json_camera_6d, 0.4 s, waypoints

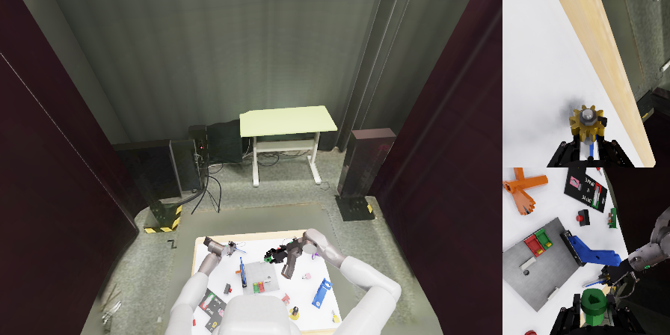R 91 469 1149, -67 52 53, -70 -69 -20, 33. L -107 509 1404, 28 29 92, 34 -92 19, 20. Camera 1386, -3 -71 -71
{"right": {"position": [0.091, 0.469, 1.149], "rotation": [-0.259, 0.508, -0.821, -0.699, -0.685, -0.203], "gripper": 0.033}, "left": {"position": [-0.107, 0.509, 1.404], "rotation": [-0.898, -0.255, 0.358, 0.336, -0.923, 0.185], "gripper": 0.020}}

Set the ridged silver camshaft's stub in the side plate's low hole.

{"right": {"position": [0.091, 0.469, 1.149], "rotation": [-0.259, 0.508, -0.821, -0.699, -0.685, -0.204], "gripper": 0.000}, "left": {"position": [-0.115, 0.473, 1.375], "rotation": [-0.898, -0.342, 0.278, 0.384, -0.916, 0.113], "gripper": 0.000}}
